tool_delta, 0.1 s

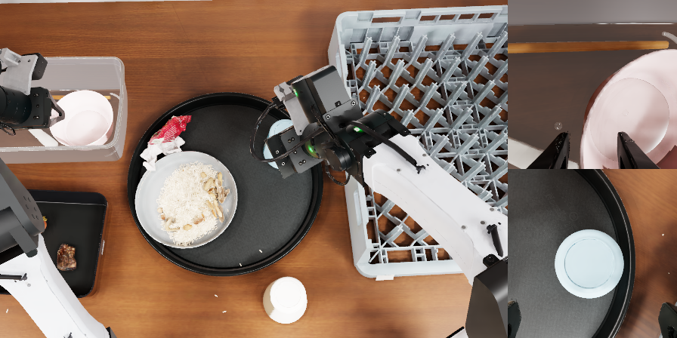R 76 760 349, -24 88 42, 86 0 51, 89. L -376 831 430, 27 91 31, 96 -27 -6, 31. Camera 888, 0 93 36, 100 0 0

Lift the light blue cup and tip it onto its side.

R501500507500500500499 L500500500500500500501
